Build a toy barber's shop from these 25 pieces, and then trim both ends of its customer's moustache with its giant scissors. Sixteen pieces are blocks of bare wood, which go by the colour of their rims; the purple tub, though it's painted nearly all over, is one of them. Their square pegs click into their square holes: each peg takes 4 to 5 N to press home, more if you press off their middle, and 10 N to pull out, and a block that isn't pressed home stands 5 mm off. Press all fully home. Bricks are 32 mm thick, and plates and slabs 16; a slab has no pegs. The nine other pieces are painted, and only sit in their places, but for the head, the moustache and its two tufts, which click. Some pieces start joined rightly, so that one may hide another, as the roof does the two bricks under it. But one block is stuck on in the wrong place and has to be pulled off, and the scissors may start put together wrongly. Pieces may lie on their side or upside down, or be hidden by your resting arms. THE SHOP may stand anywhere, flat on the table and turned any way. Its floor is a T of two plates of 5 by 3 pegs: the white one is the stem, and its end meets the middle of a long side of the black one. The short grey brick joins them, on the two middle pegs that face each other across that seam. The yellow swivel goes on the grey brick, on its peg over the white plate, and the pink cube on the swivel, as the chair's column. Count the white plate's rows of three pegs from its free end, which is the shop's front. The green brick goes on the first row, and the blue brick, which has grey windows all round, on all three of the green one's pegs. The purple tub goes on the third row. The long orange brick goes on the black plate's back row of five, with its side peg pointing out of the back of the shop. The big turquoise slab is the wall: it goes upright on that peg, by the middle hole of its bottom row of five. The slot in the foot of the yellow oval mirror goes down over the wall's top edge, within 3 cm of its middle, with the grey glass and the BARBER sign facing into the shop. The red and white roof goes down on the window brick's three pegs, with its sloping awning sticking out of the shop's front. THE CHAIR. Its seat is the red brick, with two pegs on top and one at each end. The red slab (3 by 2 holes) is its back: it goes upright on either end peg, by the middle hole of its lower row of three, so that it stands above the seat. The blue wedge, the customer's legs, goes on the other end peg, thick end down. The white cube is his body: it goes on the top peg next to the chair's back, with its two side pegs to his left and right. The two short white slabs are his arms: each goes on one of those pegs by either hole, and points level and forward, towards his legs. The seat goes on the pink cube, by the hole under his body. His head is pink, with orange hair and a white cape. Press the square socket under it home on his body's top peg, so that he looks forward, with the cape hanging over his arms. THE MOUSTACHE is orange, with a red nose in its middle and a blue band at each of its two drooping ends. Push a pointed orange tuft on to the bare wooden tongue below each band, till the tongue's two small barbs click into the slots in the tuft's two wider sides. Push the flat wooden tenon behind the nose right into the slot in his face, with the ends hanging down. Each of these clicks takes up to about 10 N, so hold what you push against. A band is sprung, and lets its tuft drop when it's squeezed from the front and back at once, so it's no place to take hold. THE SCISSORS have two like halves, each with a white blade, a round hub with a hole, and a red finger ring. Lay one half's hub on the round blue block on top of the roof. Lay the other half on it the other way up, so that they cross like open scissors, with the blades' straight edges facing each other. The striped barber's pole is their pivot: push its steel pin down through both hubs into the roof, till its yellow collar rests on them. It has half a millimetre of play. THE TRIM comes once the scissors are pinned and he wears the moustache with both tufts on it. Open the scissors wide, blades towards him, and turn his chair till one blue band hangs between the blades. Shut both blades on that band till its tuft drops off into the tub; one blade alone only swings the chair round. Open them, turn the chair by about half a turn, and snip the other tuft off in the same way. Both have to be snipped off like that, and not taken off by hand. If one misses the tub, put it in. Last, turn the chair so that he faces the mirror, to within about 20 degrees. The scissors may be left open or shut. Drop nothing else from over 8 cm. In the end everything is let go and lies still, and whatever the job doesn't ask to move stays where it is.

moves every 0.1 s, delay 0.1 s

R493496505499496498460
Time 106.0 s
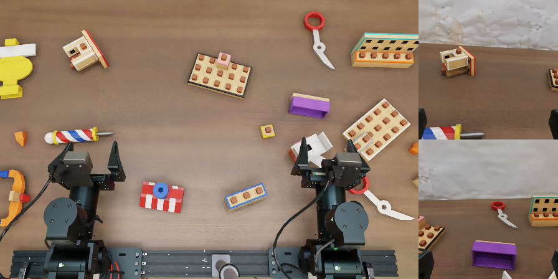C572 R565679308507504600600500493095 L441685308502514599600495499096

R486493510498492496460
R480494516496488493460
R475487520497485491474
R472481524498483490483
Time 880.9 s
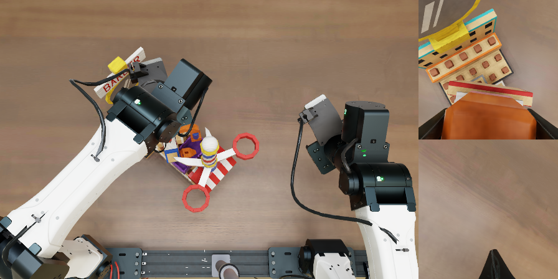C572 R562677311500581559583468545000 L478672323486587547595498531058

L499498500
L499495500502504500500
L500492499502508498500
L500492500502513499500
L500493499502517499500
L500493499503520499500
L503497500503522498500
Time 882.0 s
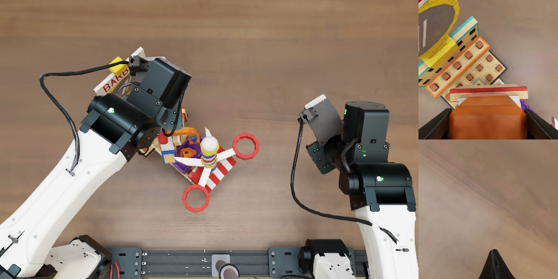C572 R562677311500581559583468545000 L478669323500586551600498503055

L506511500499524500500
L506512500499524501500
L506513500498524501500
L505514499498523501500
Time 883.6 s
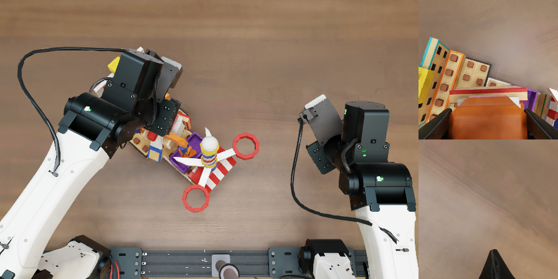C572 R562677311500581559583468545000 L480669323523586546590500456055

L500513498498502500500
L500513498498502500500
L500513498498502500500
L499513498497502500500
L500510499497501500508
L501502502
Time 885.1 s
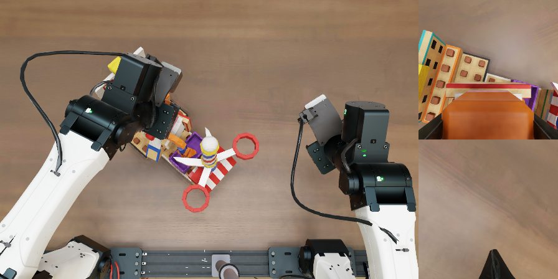C572 R562677311500581559583468545000 L480672322524587543589499455054

L500499502500500500514
L499499501500500500512
L500498501501500500506
L502496500
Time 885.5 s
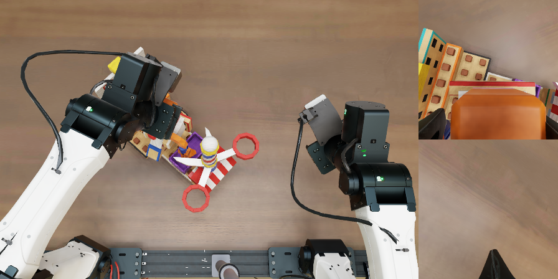C572 R562677311500581559583468545000 L479673323523587543589498455066

R493501497495501502500 L498484493500500500500
R486502494489503504500 L494471485
R487502494488504504500 L494468485
R485503493487506505500 L497462478503504502500
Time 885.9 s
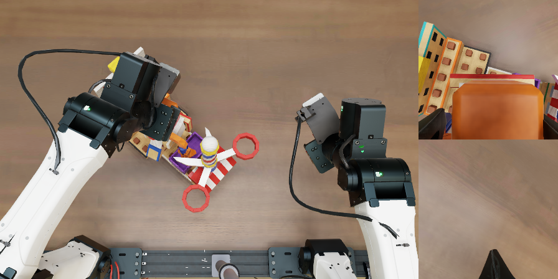C572 R560676311498583555584471546000 L478671321522589540589499455066

R486504491486509505500 L499460471505508504500
R486503492487508505500 L501463471506509504500
R481503492484510507500 L507467465507514504500
R476504490482511510500 L510472461507518505500
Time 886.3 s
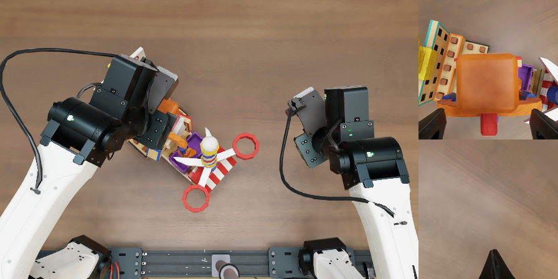C572 R555677310496588547587479546000 L477663315521589541587502451066

R479504490484509509500 L510478468505516504500
R478504488482510509500 L511484467505517504500
R477504486480512508500 L512490465505519504500
R480503489484509507500 L511492471505516503500
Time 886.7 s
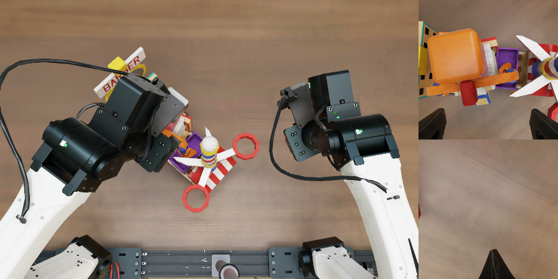C572 R549677310493594533592493539000 L480659303522589540576509436066

R480504489483511507500 L514498471506517501500
R480504488482512507500 L517503472508518501500
R476502491481512507500 L520513468508520501500
R477504490481511507500 L520516469509520500500
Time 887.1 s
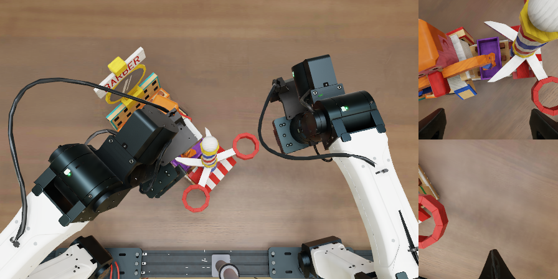C572 R542677310489597521595504531000 L484661293525589537562515423066

R480503488482511507500 L516516475508516499500
R480503488482511507500 L516517477508515499500
R479502488482510507500 L517516479507514498500
R481502489484509506500 L516514482507512497500
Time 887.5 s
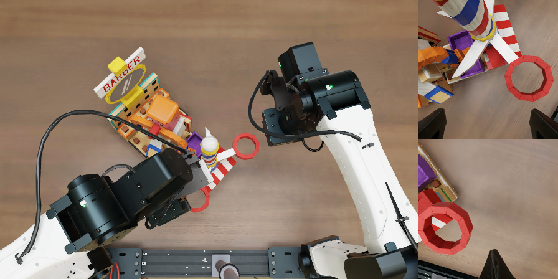C572 R536678310483598509597515520000 L487671282528589535545520413066

R482502489485508505500 L516511486506510496500
R484502489485508505500 L515508489506509496500
R485502490486507505500 L515506491505508496500
R488502490488505504500 L513502494505506495500
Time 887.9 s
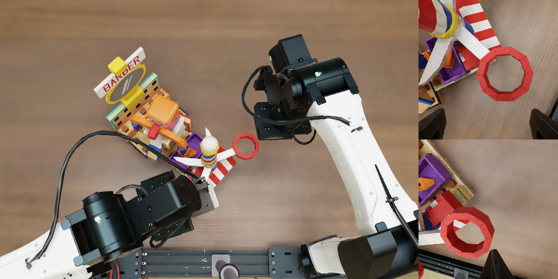C572 R531678310478598501597522511000 L489678277529589534534523409066

R489501489489504503500 L512501499504503494500
R490500489490504503500 L512500502504502494500
R490501490490503502500 L512500503503501494500
R491502490489503502500 L512499504503501495500
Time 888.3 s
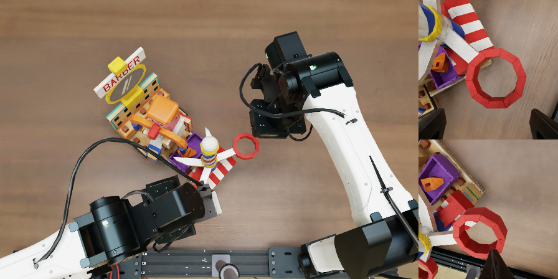C572 R529678310475597497596525507000 L490681276530589534531525408066

R492502491490503502500 L511499504502501495500
R491501490489503502500 L510498502502501495500
R490501489489503503500 L509496501502501496500
R491501490490503502500 L507495500501501496500
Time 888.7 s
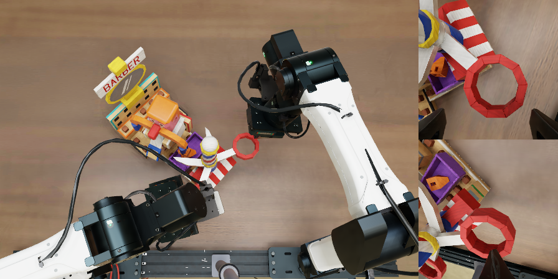C572 R526678310472596492596528502000 L491683276531588535531525408066

R494501490491502501500 L507494500501501496500
R496501490493501500500 L507494500501501496500
R497500491494500500500 L507494500501501496500
R498501490494500500500 L507494500501501496500
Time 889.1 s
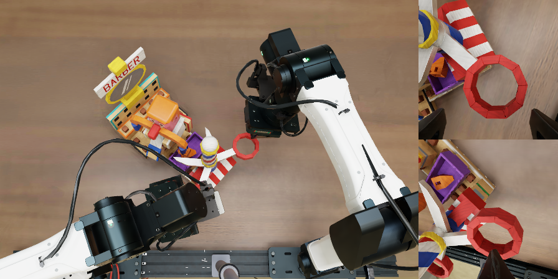C572 R525678310470595490595530500000 L492683276531588535531525408066

R498501490494500500500 L507494500501501496500
R498501491494500500500 L507494500501501496500
R498501491494500500500 L507494500501501496500
R498501491494500500500 L506494500501501496500
R498501491494500500500 L505495500501501496500
R498501491494500499500 L504496499
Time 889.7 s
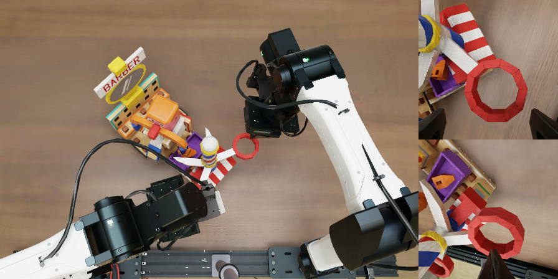C572 R525678309470595490595530499000 L492682277533588536531526408066

R499501492495500499500 L503496499
R499501494497500500500 L502497498
R500500496 L501497498
R500500496 L501497498
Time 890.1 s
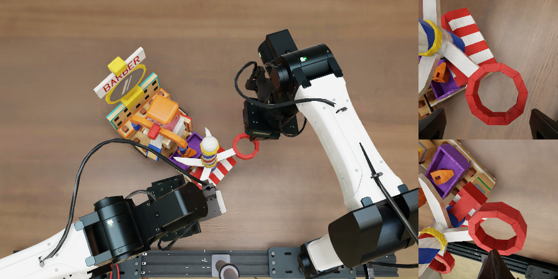C572 R525679308470595487595530499000 L493682277534587536531526408066

R500500496 L501497498
R500500497 L501497498
R500500497 L501498498
R500500497 L501498498
R501500497 L501499498
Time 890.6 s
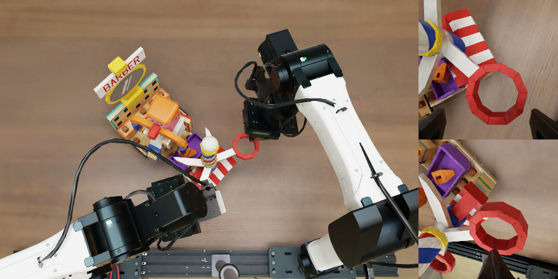C572 R524679308470594487595530499000 L493682277534587536531526408066

R501501497
R500500497
R500501497
R501501497
R500500498 L500500500500500500495
R500500500500500500500 L500500501500500500495
L500500501500500501495
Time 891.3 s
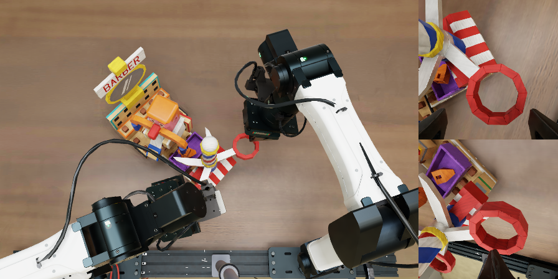C572 R524679308470594487595530498000 L493681277535586536531526408063

L500501501500500501495
L501500500500500501495
L500501500500500501495
R498508499501500500500 L504508502500500500495
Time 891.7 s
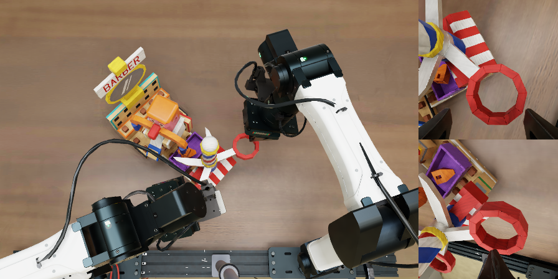C572 R524679308470594487595530498000 L493681277535586536531526408057

R497515499503500500500 L507515505500500500495
R496521498 L510522507500501500495
R496519498 L511522508500501501495
R496511500504501501500 L510516508500501500495
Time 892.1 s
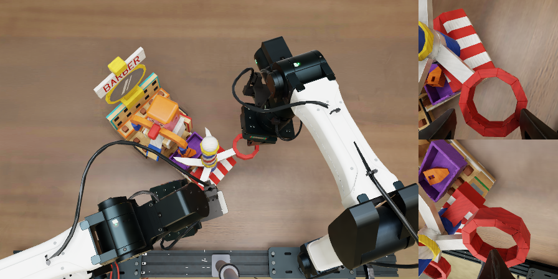C572 R524684307471594485596529498000 L495686277535587535530525408050

R496508501504501501500 L507512509501500500495
R496508500504500501500 L504513507501499501495
R496508499503500500500 L501514506500499502495
R497506498503500500500 L500512504500499502495
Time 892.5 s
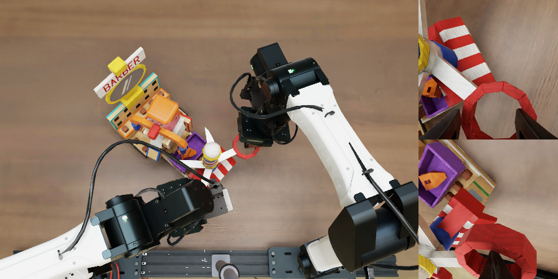C572 R522688307470594486595530498000 L498688279537586536530525408043

R497505499503500501500 L499509503499500502495
R498507499503500500500 L499507502499500503495
R499505499503500500500 L498507501499500503495
R499502499503500501500 L497507500499500503495
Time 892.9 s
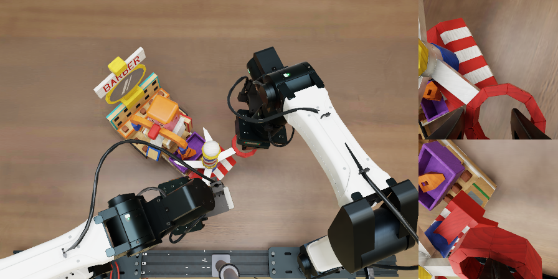C572 R521690306470594486595530498000 L498689280537585537531526409036

R500500499503500501500 L497506500499500503495
R502498497501500500500 L497506499499500503495
R502496495499500499500 L496507499498500503495
R502496495 L496507499498500503495
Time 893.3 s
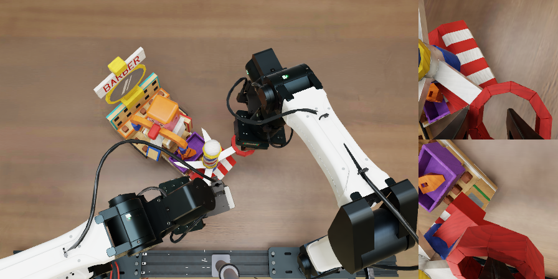C572 R521691306470594486595530498000 L498689281538585538531527409030

R502496496 L496507498498500504495
R502497497 L496507498498500504495
R501497498 L495508497498500504495
R501497498 L495507497497500504495
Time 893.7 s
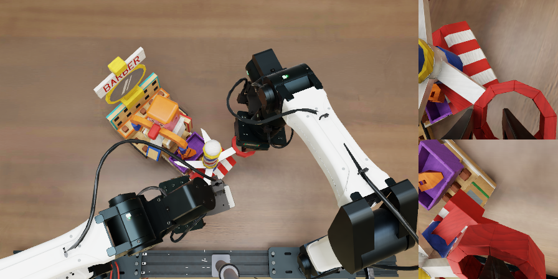C572 R521691306471594485596529498000 L498689281538584538531527409023

R501497498 L495508496497500504495
R501497498 L495508496497501504495
R501497498 L495508495497501504495
R501497499 L495508495497501504495
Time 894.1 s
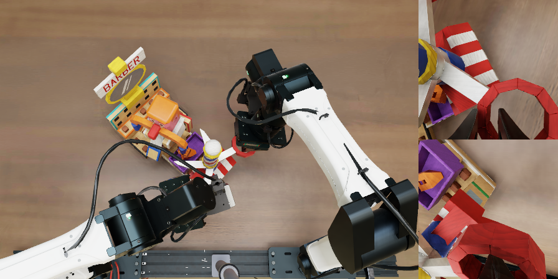C572 R521691306471594485596529498000 L499689282538584539532528409017

R501497499 L495509495496501504495
R501497499 L494509495496501504495
R501497500 L495509494496501504495
R500497500 L495509494496501504495
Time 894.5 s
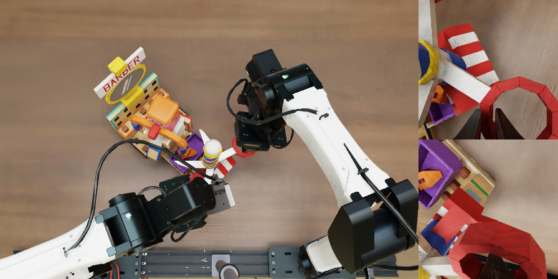C572 R522690305471594485596529498000 L499689282538584540532528410013

R500497500 L495509494496501504495
R500497501 L495509494496501504508
R500497501 L495509493496501504500
R500498501 L495509493496501504500
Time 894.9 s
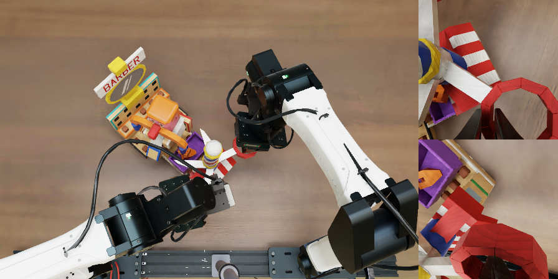C572 R522690305471594484596529498000 L498689282537584540532529410012

R500498501 L495509494496501504500
R501498501 L495509494496501504500
R501498501 L497504498498500502514
R500498501 L500499501500500500514
R500498501 L500498502501500500508
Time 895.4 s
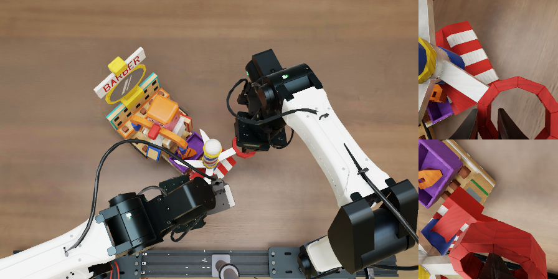C572 R522690305471594484596529498000 L498689282537584539532528409017

R501498501 L501498502
R500498501 L498492499
R500498501 L496485496
R500498501 L494481492
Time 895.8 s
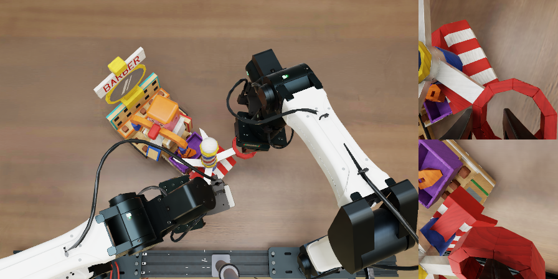C572 R522690305471594484596529498000 L498689281537585538531527409025

R500498501 L495476487500500501500
R501498501 L497480487
R501498501 L500485491499499502500
R500498501 L501490494499498502500
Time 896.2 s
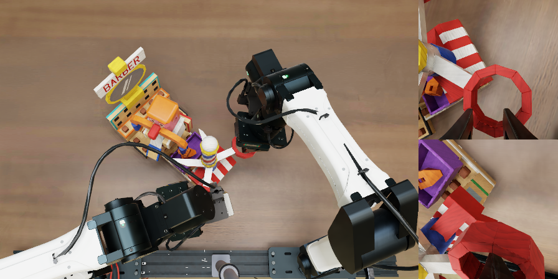C572 R522690305471594484596529498000 L497685277537586536528526408025

L502491497
L502491500
L502491502502497499500
L503490504502497498500
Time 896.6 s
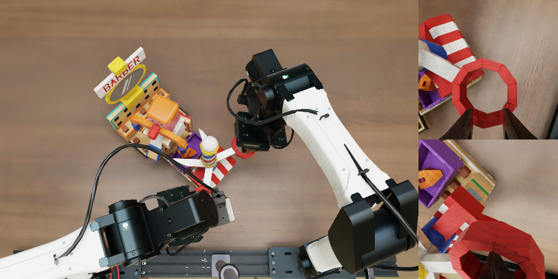C572 R521690305471594485596529498000 L497685274534588533527525407025

L504490505503497498500
L504490505503497498500
L504490505503498498500
L504489506503498497500
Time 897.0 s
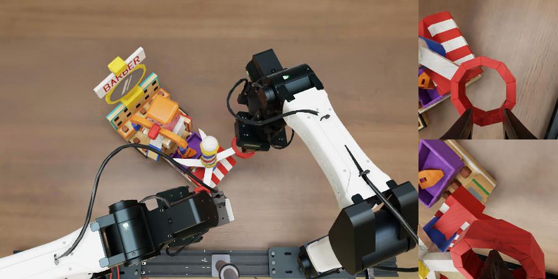C572 R521690305471594485596529498000 L496685274533588533527524407025

L504489506503498497500
L504489506503498497500
L505489505503498497500
L505489505503498497500
L505489505503498497500
L505489506503498497500
L502494503502499499475
L500500501500500500475
L500500501500500500491
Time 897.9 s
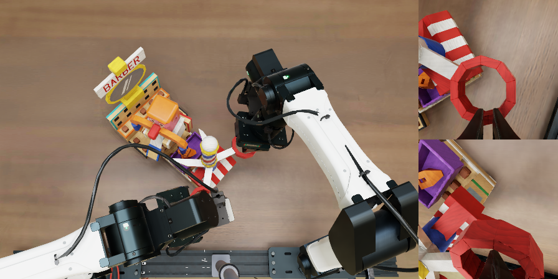C572 R522690305471595485596529498000 L496685274533589532527524407005

hold
L509498511504498496500
L515497518506496493500
L516497520506495493500
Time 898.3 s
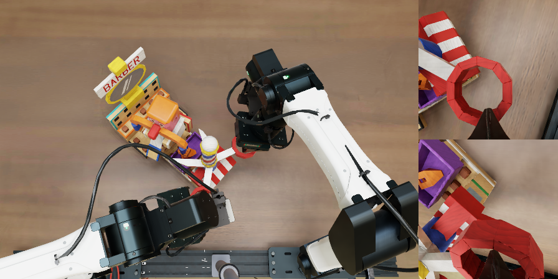C572 R522690305471595485596529498000 L497686274534588532527523406000

L516501520506496494500
L514505518505497495500
L511507516504498496500
L510506514504498497500
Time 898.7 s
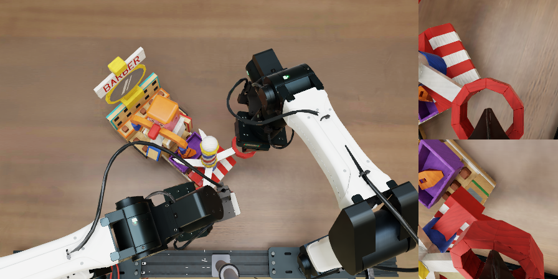C572 R522690305471595485596529498000 L500688277536587534530524408000

L510503512504499497500
L510502510503499497500
L507500509503499497500
L505499508503499497500
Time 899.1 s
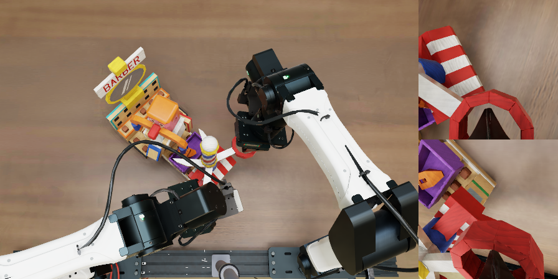C572 R522690305471595486596529498000 L502691279537586535530524408000

L502498505502499499500
L499499503501499501500
L496499501501499502500
L496499501
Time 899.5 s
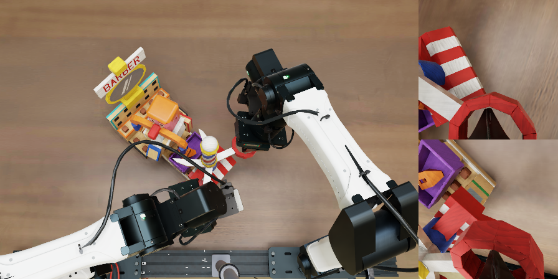C572 R522690305471595486596529498000 L502691279537586535530524408000

L497498502
L498498502
L498498502
L498498502
L498498503
L498498503
L498498503
L498498503
L498498503
L498498503
L499498502
